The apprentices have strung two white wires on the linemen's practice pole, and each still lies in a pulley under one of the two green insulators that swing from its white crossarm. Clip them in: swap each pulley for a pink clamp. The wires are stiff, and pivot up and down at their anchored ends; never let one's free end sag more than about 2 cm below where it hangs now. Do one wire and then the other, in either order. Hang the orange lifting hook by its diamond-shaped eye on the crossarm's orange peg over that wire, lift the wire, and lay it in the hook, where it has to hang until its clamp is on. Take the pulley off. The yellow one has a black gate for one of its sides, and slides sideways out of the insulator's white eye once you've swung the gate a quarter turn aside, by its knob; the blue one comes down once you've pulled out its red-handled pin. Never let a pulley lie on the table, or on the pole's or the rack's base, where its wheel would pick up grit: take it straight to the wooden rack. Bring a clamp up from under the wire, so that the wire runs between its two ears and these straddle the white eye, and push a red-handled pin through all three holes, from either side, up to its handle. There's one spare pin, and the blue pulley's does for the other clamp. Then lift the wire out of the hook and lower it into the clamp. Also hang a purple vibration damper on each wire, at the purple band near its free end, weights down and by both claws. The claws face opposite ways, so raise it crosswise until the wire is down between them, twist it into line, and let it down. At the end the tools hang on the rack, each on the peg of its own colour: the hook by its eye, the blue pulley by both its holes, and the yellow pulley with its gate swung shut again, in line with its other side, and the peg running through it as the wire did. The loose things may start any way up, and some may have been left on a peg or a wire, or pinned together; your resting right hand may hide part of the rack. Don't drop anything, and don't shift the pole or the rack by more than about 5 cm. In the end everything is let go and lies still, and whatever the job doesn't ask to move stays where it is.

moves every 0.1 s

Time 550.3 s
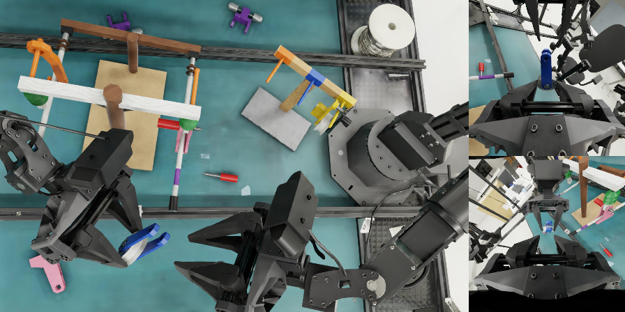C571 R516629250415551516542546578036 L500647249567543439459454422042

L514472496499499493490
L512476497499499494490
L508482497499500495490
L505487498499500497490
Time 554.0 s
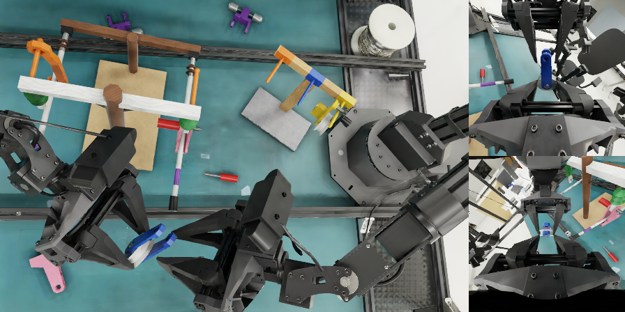C571 R510633251415550517543546578036 L503644249569539439457454422042

R493502502
R493502501
R492502501
R492502501
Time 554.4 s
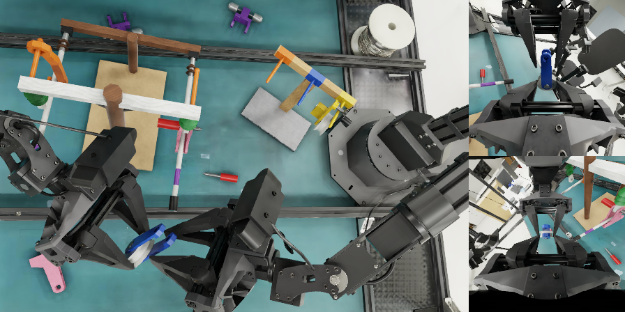C571 R508635252415550517543546578036 L503644249569539439457454422042

R494501502
R497499501
R498498501
hold
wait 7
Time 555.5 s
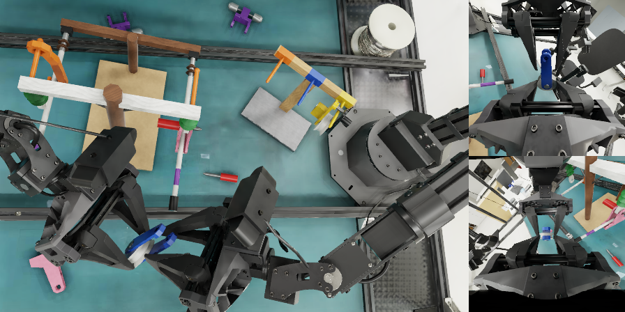C571 R507635252415550517543546578036 L503644249569539439457454422042

R500500500500500500472
R501500500500500500472
R501500500500500500483
R501500499500500500489
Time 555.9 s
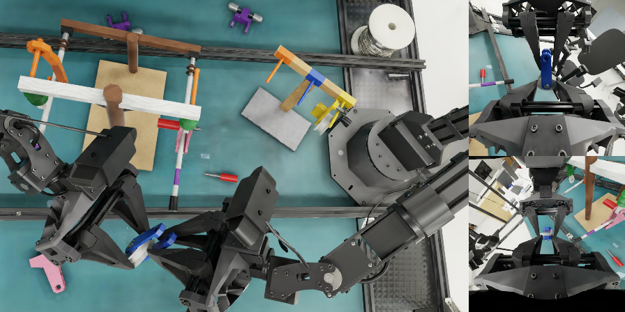C571 R507635252415550517543547578020 L503644249569539439457454422042

R501500499500500500489
R501500499500500500489
hold
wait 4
L499500500500500501516
